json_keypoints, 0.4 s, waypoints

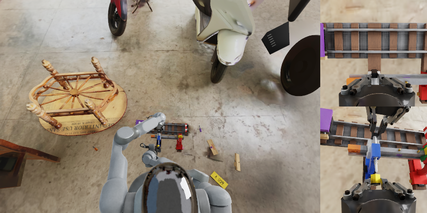R 405 50 124, 49 -18 -85, -5 -98 18, 22. L 534 41 126, -1 2 -100, -4 -100 -2, 14. Camera 46 17 1541, 47 1 -88, 0 -100 -1
{"right": {"points": [346.5, 72.2, 227.0, 405.9, 70.6, 120.7, 403.7, 29.6, 128.2]}, "left": {"points": [535.2, 39.3, 245.9, 532.8, 24.3, 125.7, 534.2, 58.1, 126.2]}}

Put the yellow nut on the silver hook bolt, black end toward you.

{"right": {"points": [354.7, 68.6, 230.8, 412.0, 56.9, 125.6, 411.2, 37.3, 129.2]}, "left": {"points": [535.4, 39.3, 246.0, 533.3, 31.2, 125.8, 534.1, 51.2, 126.1]}}
